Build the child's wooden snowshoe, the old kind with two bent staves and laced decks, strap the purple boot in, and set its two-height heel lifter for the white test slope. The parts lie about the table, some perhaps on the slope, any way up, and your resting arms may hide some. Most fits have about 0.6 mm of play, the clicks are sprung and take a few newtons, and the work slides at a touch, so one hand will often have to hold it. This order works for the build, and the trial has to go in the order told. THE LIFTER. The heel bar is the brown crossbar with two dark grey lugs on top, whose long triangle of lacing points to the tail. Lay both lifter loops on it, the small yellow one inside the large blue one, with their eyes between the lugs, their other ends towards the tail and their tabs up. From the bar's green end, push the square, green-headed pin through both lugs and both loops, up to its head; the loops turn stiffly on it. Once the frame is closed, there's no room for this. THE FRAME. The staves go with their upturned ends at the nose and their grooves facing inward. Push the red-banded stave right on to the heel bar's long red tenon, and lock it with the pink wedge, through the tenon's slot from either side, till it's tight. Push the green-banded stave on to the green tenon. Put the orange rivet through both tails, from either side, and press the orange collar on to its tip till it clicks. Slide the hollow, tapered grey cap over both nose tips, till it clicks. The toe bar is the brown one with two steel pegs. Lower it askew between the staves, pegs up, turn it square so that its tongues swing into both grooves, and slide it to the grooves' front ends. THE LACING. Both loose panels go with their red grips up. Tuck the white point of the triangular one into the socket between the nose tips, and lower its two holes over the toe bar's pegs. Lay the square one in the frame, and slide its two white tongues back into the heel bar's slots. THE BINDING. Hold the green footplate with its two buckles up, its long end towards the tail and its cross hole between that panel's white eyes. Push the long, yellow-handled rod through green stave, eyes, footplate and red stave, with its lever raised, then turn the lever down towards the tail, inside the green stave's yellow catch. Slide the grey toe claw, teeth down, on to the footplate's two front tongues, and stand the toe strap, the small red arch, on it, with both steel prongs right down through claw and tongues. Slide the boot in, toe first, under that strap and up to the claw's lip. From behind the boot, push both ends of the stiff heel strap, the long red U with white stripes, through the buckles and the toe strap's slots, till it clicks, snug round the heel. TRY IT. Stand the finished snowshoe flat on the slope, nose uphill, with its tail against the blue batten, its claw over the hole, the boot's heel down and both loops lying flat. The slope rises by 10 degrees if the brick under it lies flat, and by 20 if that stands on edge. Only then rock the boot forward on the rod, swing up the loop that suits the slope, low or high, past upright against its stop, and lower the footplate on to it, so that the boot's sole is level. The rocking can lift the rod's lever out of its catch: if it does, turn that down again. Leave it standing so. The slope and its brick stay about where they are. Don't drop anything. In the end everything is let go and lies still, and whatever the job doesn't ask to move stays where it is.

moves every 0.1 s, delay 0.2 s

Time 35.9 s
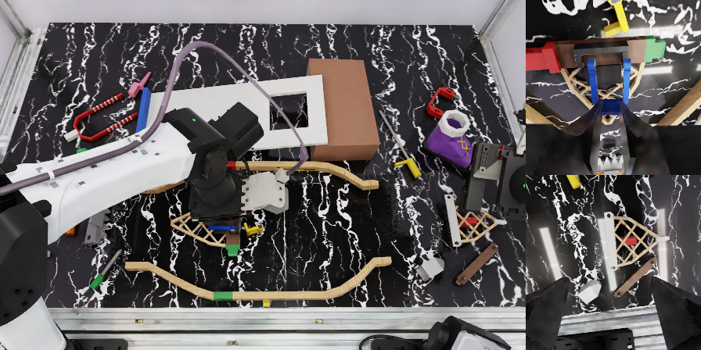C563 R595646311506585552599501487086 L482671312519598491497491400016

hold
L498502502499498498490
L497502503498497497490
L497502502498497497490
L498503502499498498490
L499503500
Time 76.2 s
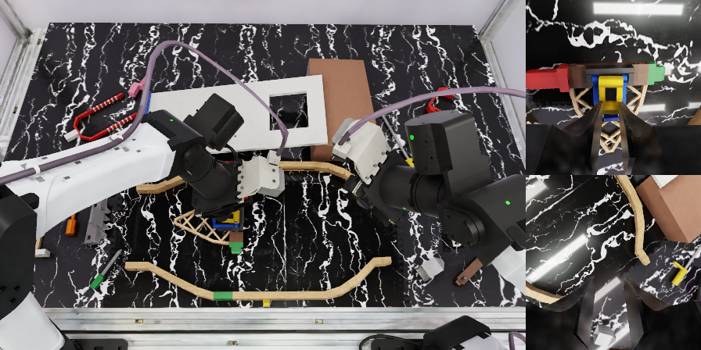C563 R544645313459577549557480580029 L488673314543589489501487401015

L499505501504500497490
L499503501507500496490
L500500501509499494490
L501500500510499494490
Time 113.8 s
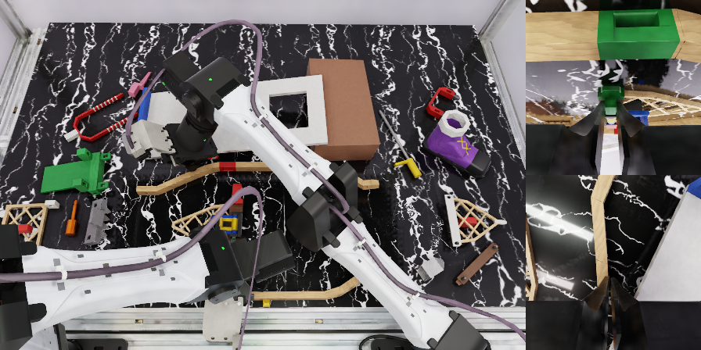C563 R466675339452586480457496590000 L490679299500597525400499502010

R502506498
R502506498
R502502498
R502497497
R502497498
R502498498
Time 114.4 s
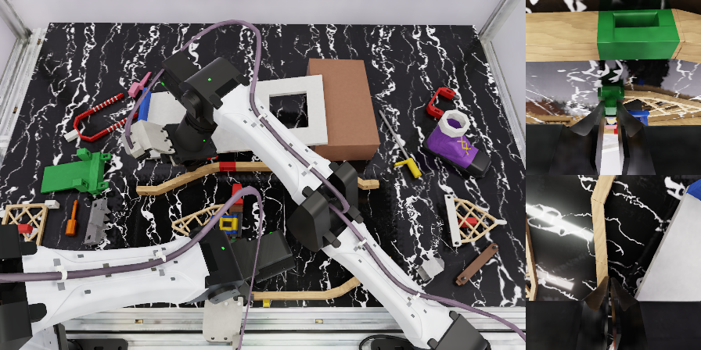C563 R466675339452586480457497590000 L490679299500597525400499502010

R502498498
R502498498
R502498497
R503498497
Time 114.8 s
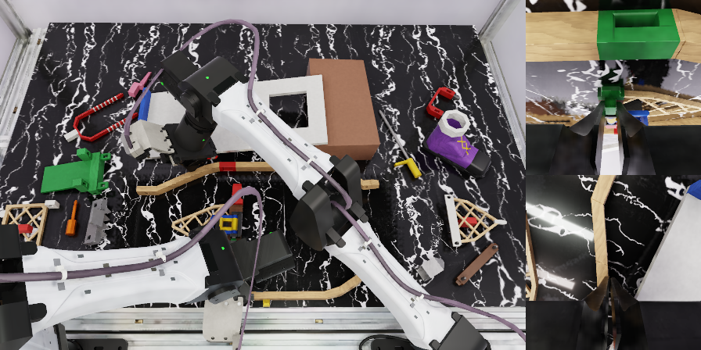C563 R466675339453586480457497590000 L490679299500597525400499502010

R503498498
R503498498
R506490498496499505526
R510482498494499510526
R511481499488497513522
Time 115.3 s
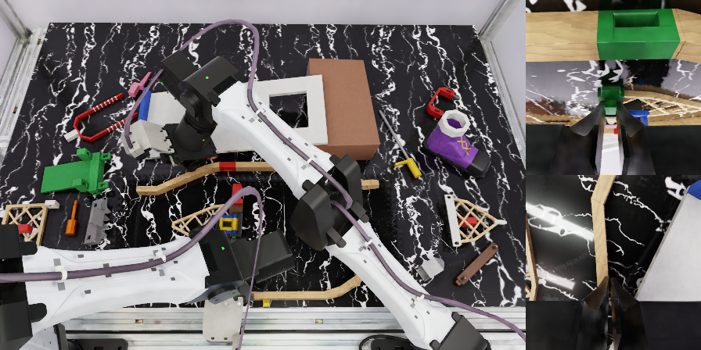C563 R466675339452586480457497590004 L490679299500597525400499502010

R513482500490498511500
R513483507495500509500
R512483507498501505500
R509482504499500504500
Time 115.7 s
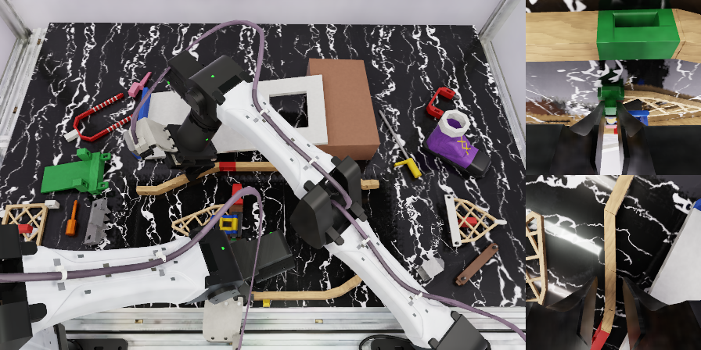C563 R466675337446579470454502589026 L490679299500597525400499502010

R506479505501500504500
R505479506502500504500
R505480508503501504500
R504481509503501503500
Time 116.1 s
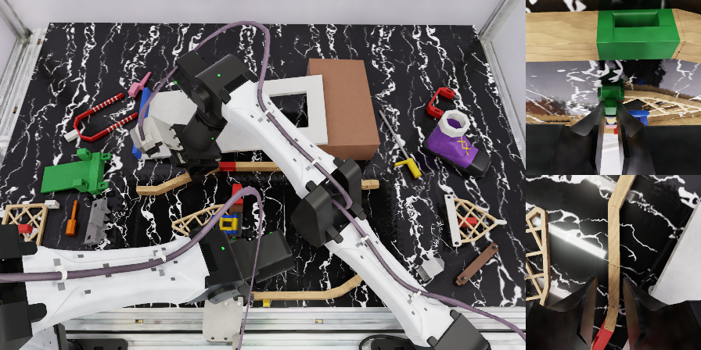C563 R467675336446578467454505588026 L490679299500597525400499502010

R502481508504501504500
R499482505504500503500
R497483502504500503500
R496484501504500503500
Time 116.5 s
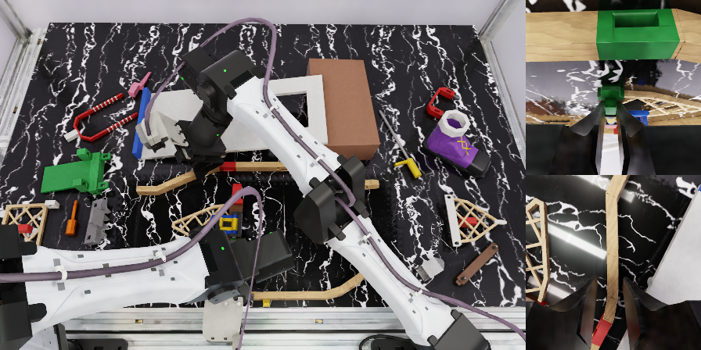C563 R469675338445577468455505589026 L490679299500597525400499502010

R496488501503500502500
R497491501502500502500
R497494501
R498496501
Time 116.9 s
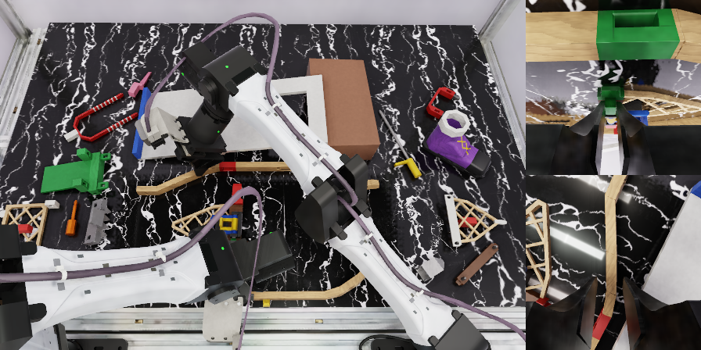C563 R469672338444577469455503589026 L490679299500597525400499502010

R497497501
R498497501
R498498501
R498497502
R498497502
R499497502
R498497502
R498497502
R498497502
R499497502
R498497502
R498497503
R496496504501500502500
R497497504500500502500
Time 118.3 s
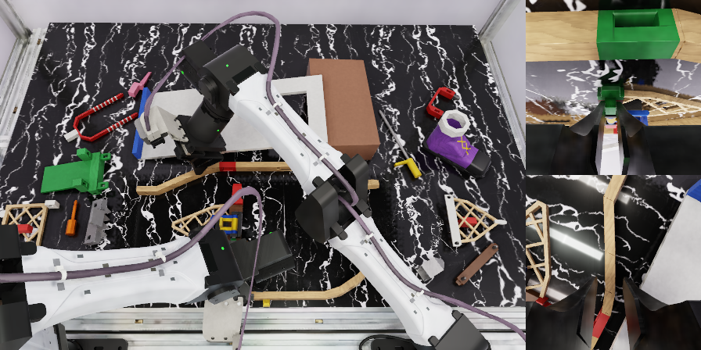C563 R468671339444577470455502589026 L490679299500597525400500502010

R499503501497500501500
R502516497493500499500
R507530493490501497500
R512539491488501495500
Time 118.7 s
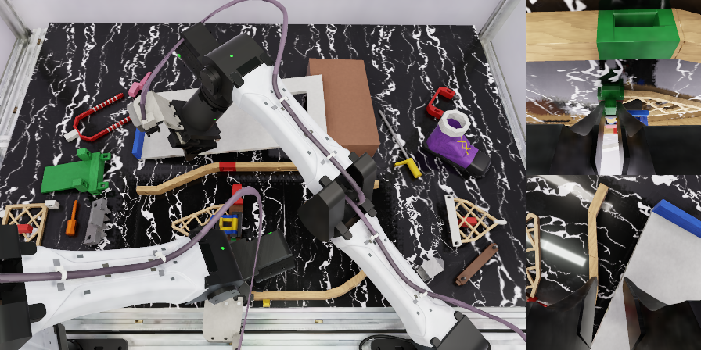C563 R464660342435573477455488588026 L490679299500597525400500502010

R515540490488501495500
R515533492491502498500
R514521494495502501500
R512515494497502503500
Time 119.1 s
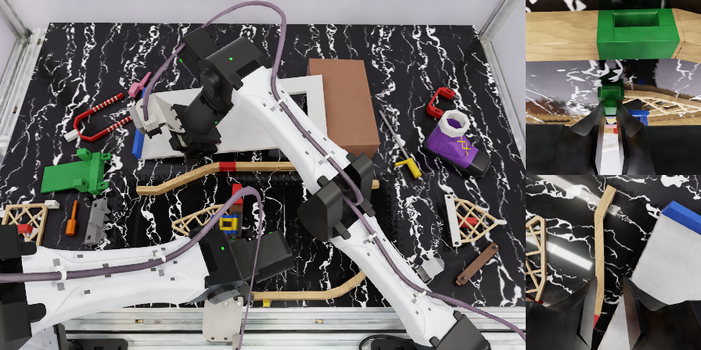C563 R466666340438573470454497589026 L490679299500597525400500502010

R510516494499502503500
R509516494
R508517496501502502500
R507517497501503502500
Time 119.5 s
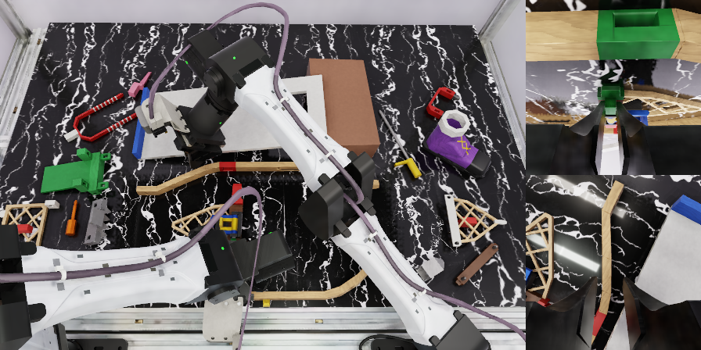C563 R467666339438571468454500589026 L490679299500597525400500502010

R506515497502503502500
R505510498503503503500
R502501498505503504500
R500493499507503505500
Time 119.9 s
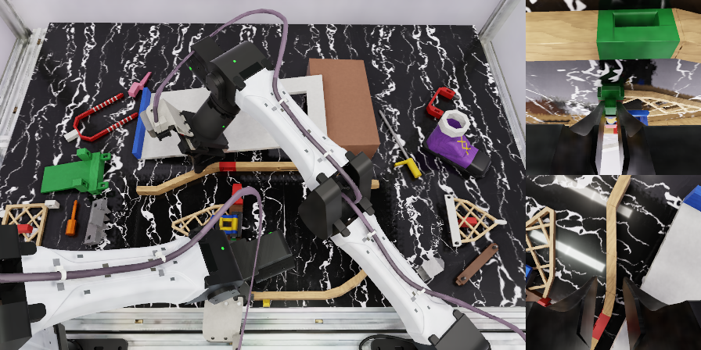C563 R469671338440571464453506588026 L490679299500597525400500502010

R499491499507503506500
R499491499507503506500
R498491499507503506500
R499491499507503506500
R499491499507503506500
R499491499507504506500
R499491499507504506500
R499491499507503506500
R499492499507503506500
R499491499507504506500
R499491499507504506500
R499492499507504506500
R499492499507504506500
R499492499507504506500
R499492499507504506500
R499492499507504506500
R499492499507504506500
R499492499507504506500
R499492499507504506500
R497490503503500503500
R497489505503500503500
R497488506503500503500
R497487507503501503500
R499490505
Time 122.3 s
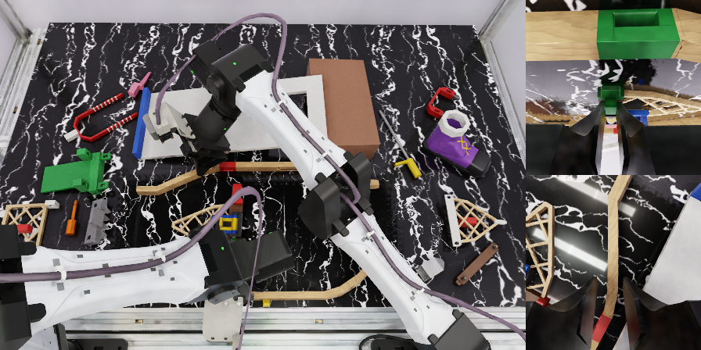C563 R469671339439571465453504588026 L490679299500597525400500502010

R503501502
R507513499496501497500
R511522496494502495500
R515527493493502494500
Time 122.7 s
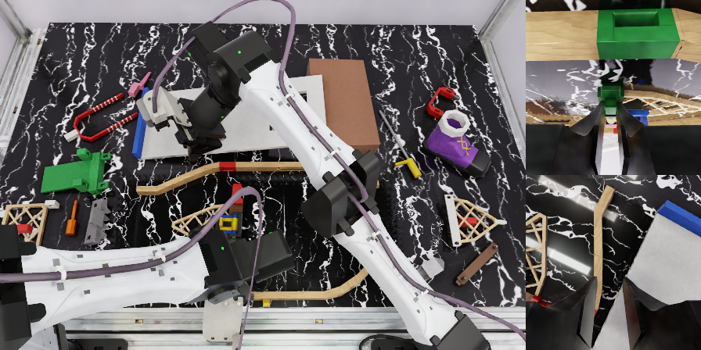C563 R467661342434569471453492588026 L490679299500597525400500502010

R517525493495502495500
R518522493497503497500
R519518493499503499500
R520518491501503501500
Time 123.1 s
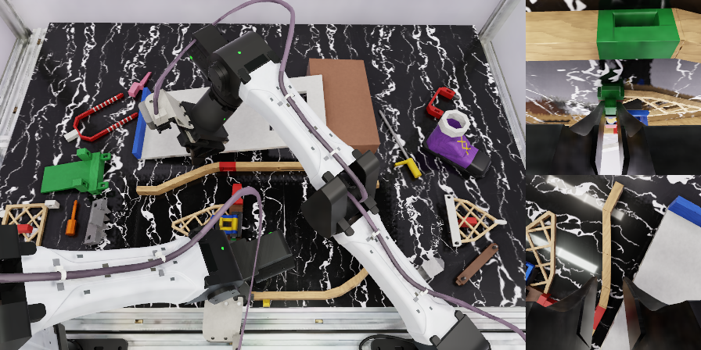C563 R469663339437570467453500588026 L490679299500597525400500502010

R520518490502503502500
R520518488503504502500
R520517488503504503500
R518511489505504504500
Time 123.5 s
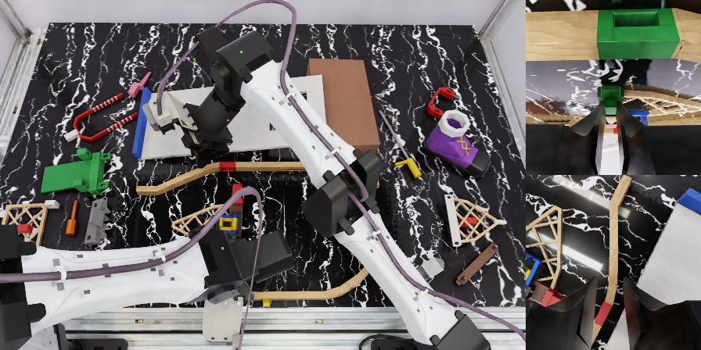C563 R471665339439571465453503588026 L490679299500597525400500502010

R516503488506504505500
R514497488507504506500
R513495488508504506500
R513495488508504506500
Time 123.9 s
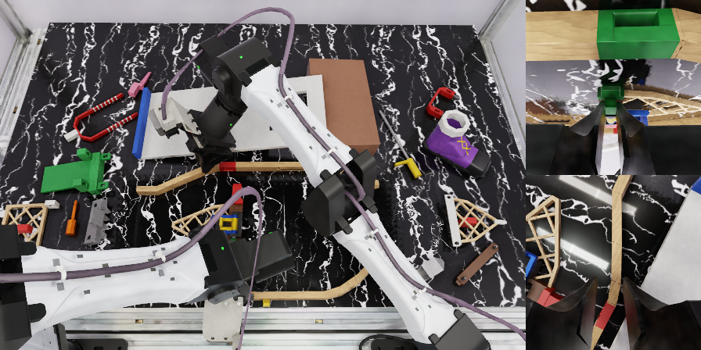C563 R472669339440571463453506588026 L490679299500597525400500502010

R513495488508504506500
R513495488508504506500
R513495488508504506500
R513495488508504506500
R513495488508504506500
R513495488508504506500
R513495488508504506500
R513495488507504506500
R513496488507504506500
R513495488507504506500
R513495488507504506500
R514496488507504506500
R513496488507504506500
R514496488507504506500
R513496488507504506500
R514496488507504506500
R513496488507504506500
R513496488507504506500
R513496488507504506500
R513496488507504506500
R513496488507504506500
R500480500503500502500
R503469496503500502500
R507453491503500502500
R511440485502500502500
R513438483
R515446480
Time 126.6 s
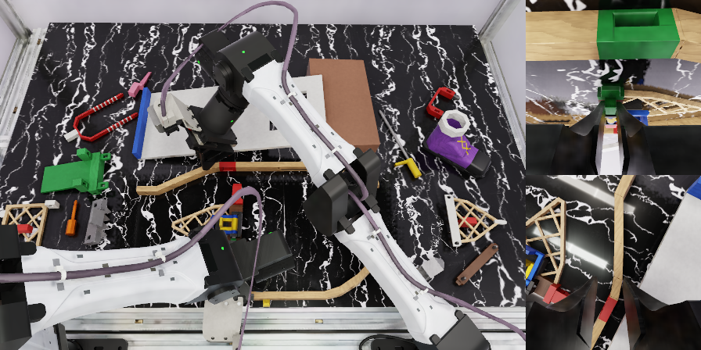C563 R473661338439572466453503588026 L490679299500597525400500502010

R515476479494500496500
R514511480487500491500
R508551487482500486500
R504576494479500484500
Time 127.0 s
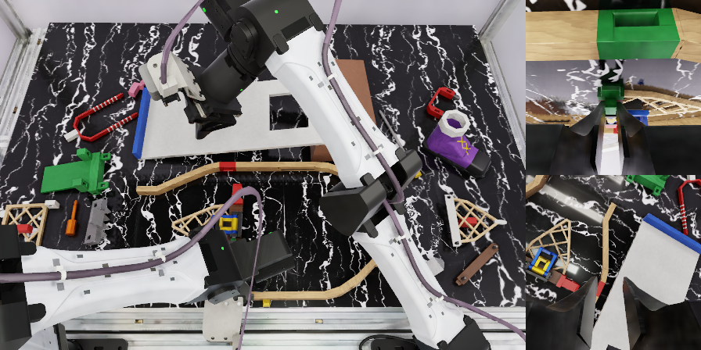C563 R475631336430567478454481587026 L490679299500597525400500502010

R503576494479500484500
R504575495479500484500
R504573494480500485500
R502579497480500485500
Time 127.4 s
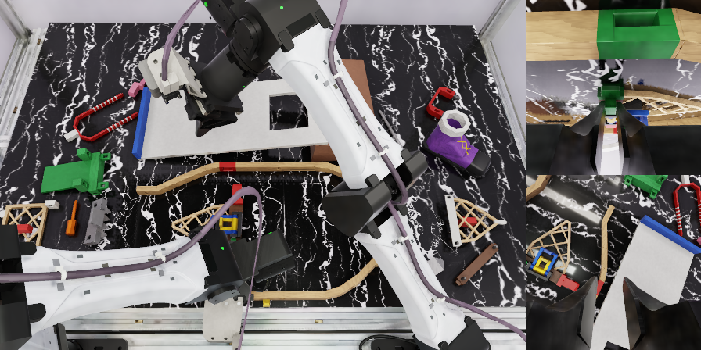C563 R475633336430568477454482587026 L490679299500597525400500502010

R501578497481500486500
R501577496481500486500
R503573495481500486500
R502578497481500486500
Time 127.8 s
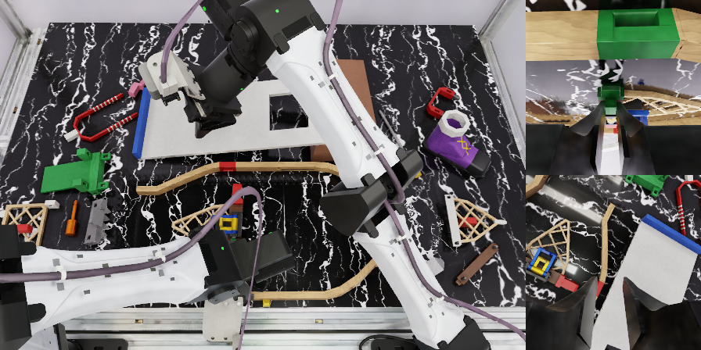C563 R474635337431568476454483587026 L490679299500597525400500502010

R502577496482500486500
R502577495481500486500
R504574493481500486500
R503580496482500486500
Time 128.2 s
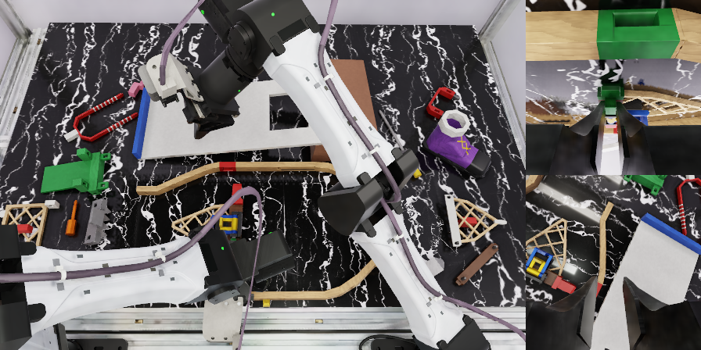C563 R473638338431568476454483587026 L490679299500597525400500502010

R503578495482500486500
R503577494482500486500
R505574492482500486500
R506570492482500487500
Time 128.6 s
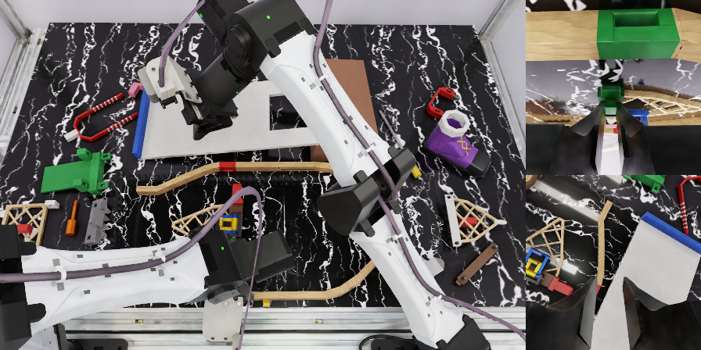C563 R472639339431568476454484587026 L490679299500597525400500502010

R505574494483500488500
R505563493486500490500
R505561493487500491500
R505554492489500492500
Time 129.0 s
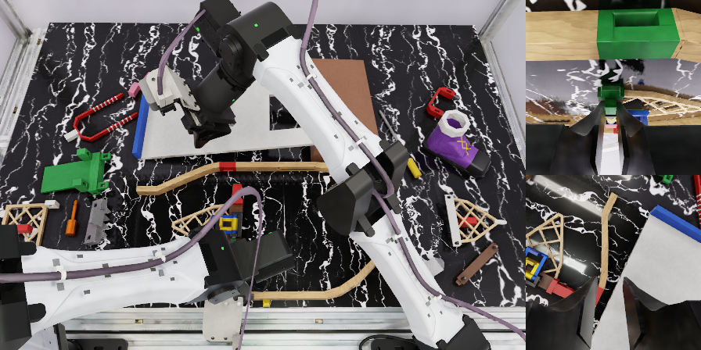C563 R472651340434570472453492588026 L490679299500597525400500502010

R505549492490500493500
R507546490490500493500
R506544487490501494500
R505544485491501494500
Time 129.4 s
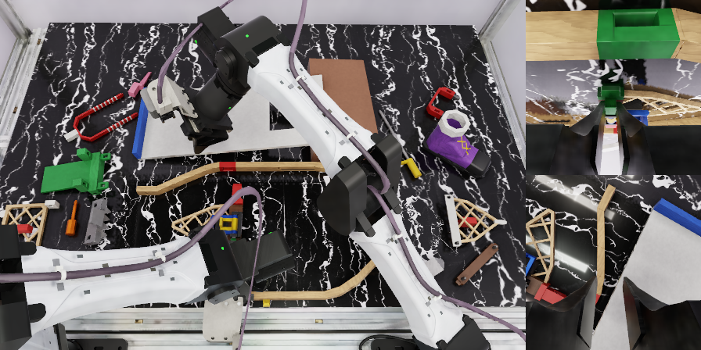C563 R470656342434570472453491588026 L490679299500597525400500502010

R503540485492502495500
R503536486493502496500
R503537486493502496500
R503541483492502496500
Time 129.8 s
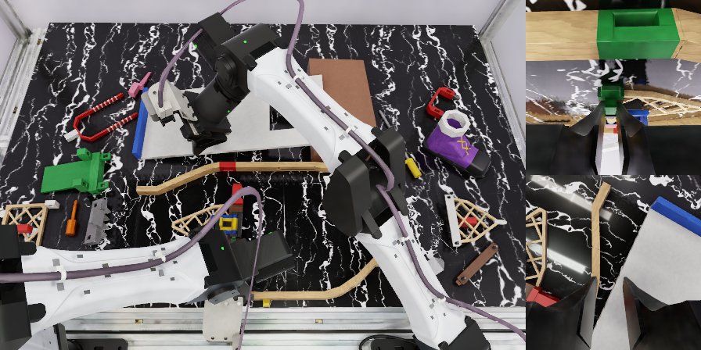C563 R469658344432569475455488588026 L490679299500597525400500502010

R504543481491502495500
R507543479490501493500
R508541478489501493500
R511540478489500492500
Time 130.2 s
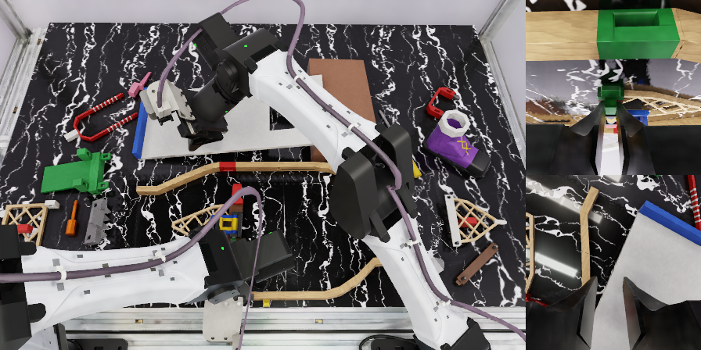C563 R466658345429567478457484589026 L490679299500597525400500502010

R513541477488500491500
R514542476488500491500
R514542476488500491500
R514540477488500491500
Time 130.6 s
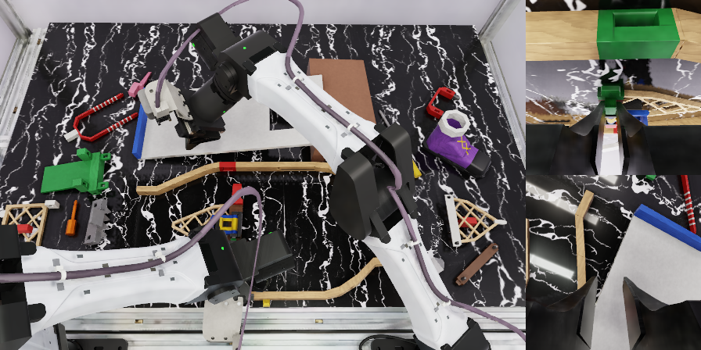C563 R466658345429567479457483589026 L490679299500597525400500502010

R513537481489500492500
R512533485491500493500
R511528487492500494500
R509522490494500495500
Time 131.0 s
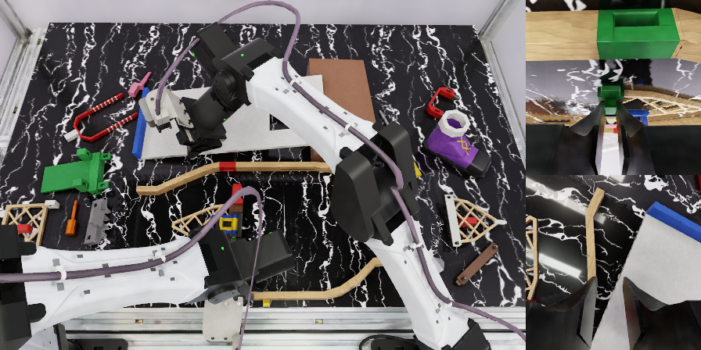C563 R467663342431568475457488589026 L490679299500597525400500502010

R506514493496500497500
R504508496497500498500
R502505498
R501502499
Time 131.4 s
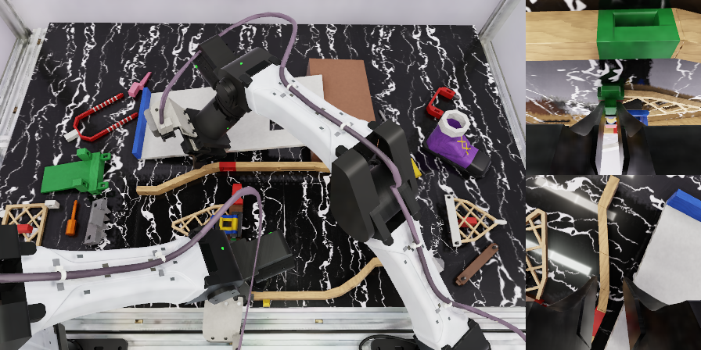C563 R469668339434570472456494590026 L490679299500597525400500502010

R501502499
R501502499
R501502499
hold
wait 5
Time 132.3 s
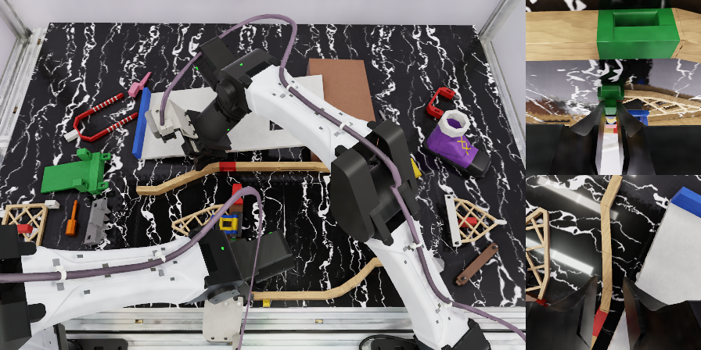C563 R469668339434570472456495590026 L490679299500597525400500502010

R495508497498499500500
R491514495
R489517493497499499500
R486521492497499500500
R485523493
R485520495
R487518496
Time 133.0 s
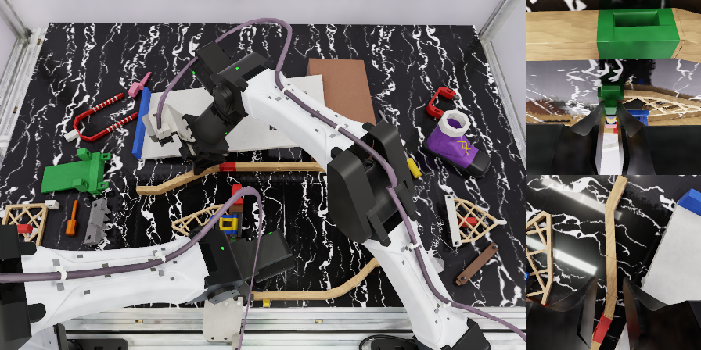C563 R467670337435570470456498590026 L490679299500597525400500502010

R489518497
R490521496
R490523495
R491523494
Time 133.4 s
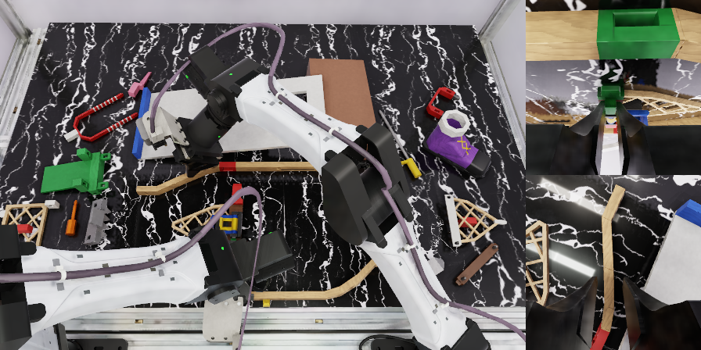C563 R465671337434569471456496590026 L490679299500597525400500502010

R493521495
R495519496
R496517497
R497517498
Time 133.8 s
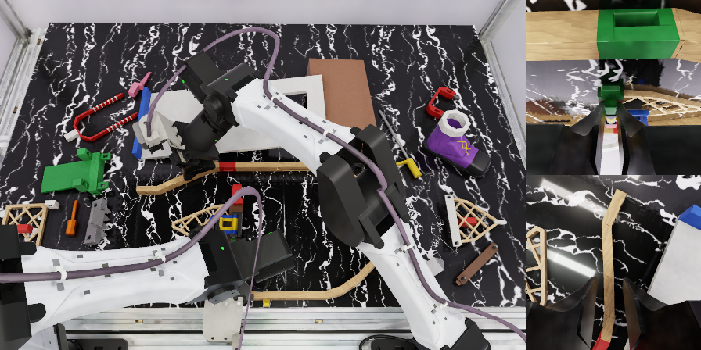C563 R463672336434569471456496590026 L490679299500597525400500502010

R497517497
R498516497
R499511497
R499503499
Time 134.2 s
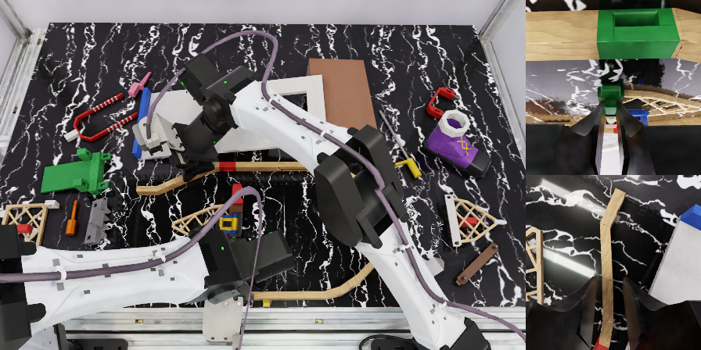C563 R463676336434569470456498590026 L490679299500597525400500502010

R499497501
R499496501
R499496501
R500496501
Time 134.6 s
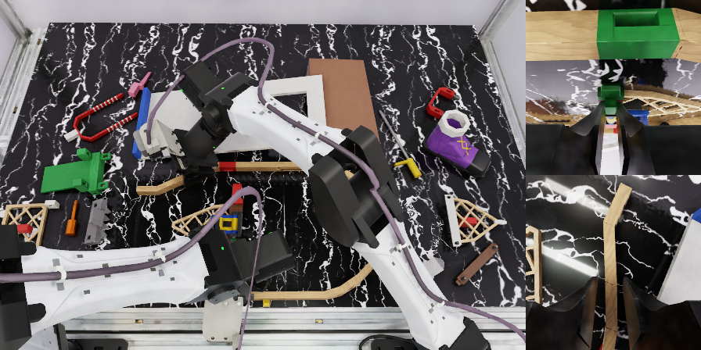C563 R463678335435569469456498590026 L490679299500597525400500502010

R500496501
R500496501
R500496500
R500497500
R500497501
R500497500
R500497501
R500497501
R500497501
R500497501
R500497501
R500497501
R500497501
R500497500500500500475
R500497501500500500475
R500497501500500500485
R499497501501500500488
R499499501501500500488
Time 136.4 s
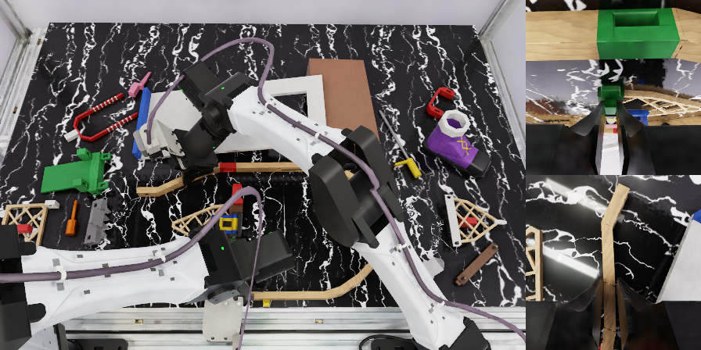C563 R463677335435569469456499590013 L490679299500597525400500502010

R500500501500500500488
hold
hold
hold
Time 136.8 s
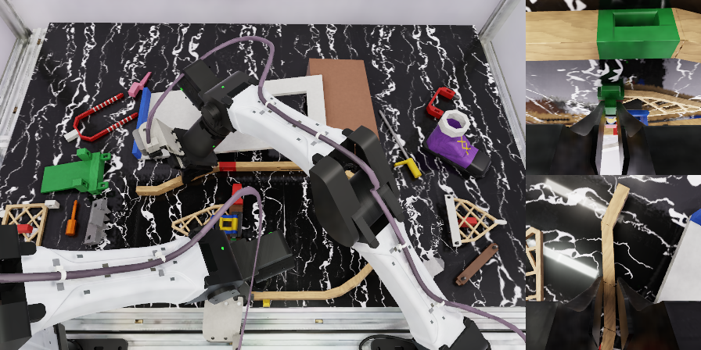C563 R462676335435569469456499590013 L490679299500597525400500502010

R500502499
R500502500
R500502500
R500502500
R500503500
R500504499
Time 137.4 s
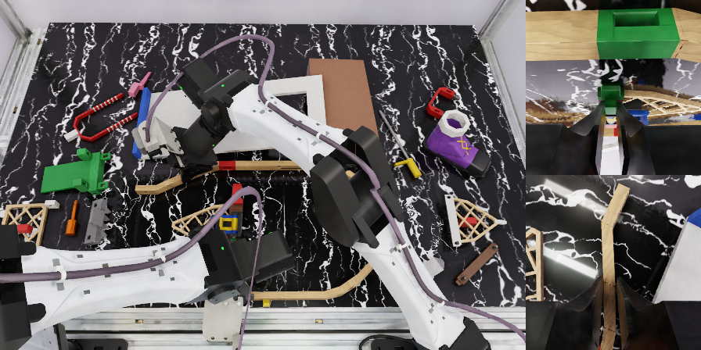C563 R462676335435569469456498590013 L490679299500597525400500502010

R501503500
R501503500
R501503500
R500503499
R500503499
R500503499
R501503500
R500502500
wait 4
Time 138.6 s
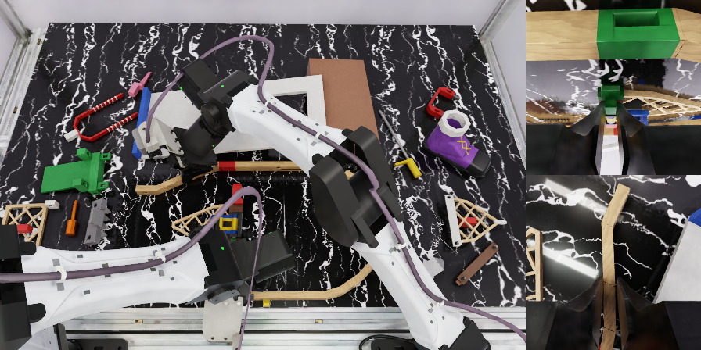C563 R462677335435569469456499590013 L490679299500597525400500502010

hold
R503499496
R506499492
R508499489
R508496490
R508496490
R508496490
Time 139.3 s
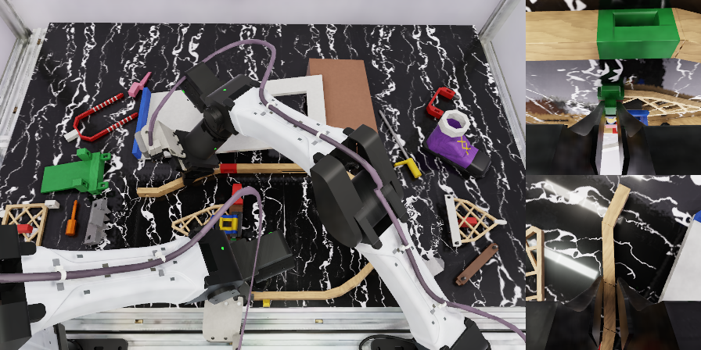C563 R463678334434569469456498590013 L490679299500597525400500502010

R509496488
R510496487
R510496488
R508496490
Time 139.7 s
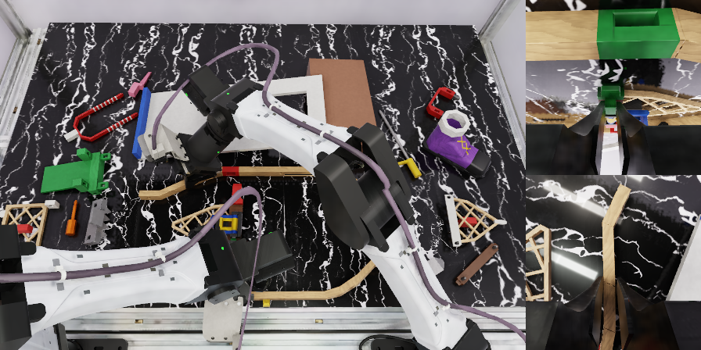C563 R464678332434568469455498589013 L490679299500597525400500502010

R506496492
R505495493
R505496493
R505496493
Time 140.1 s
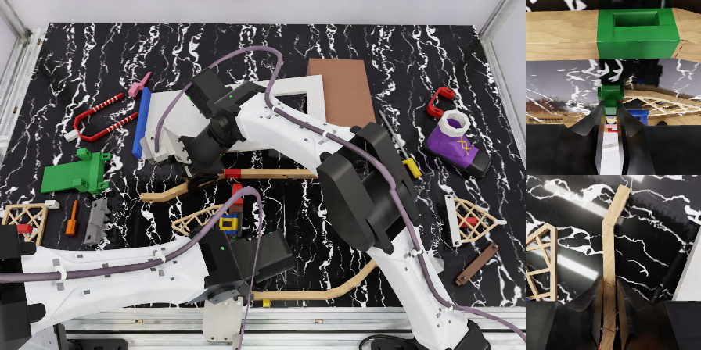C563 R465678331434568469455497589013 L490679299500597525400500502010

R504496494
R503496497
R501496499
R501496500
